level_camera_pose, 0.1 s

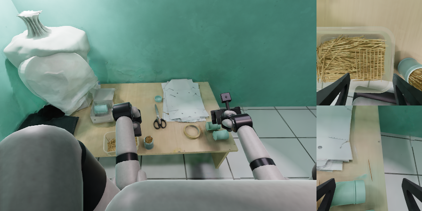R 333 612 530, 12 65 75, 98 -20 2, 89. L -134 634 415, -7 97 25, 98 2 20, 59. Base. Camera 733, 0 72 69, 100 0 0
R583653383512565575598480502089 L467658354493597525598502520059 B500500500

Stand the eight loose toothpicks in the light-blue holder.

L466661355496598518598501519061
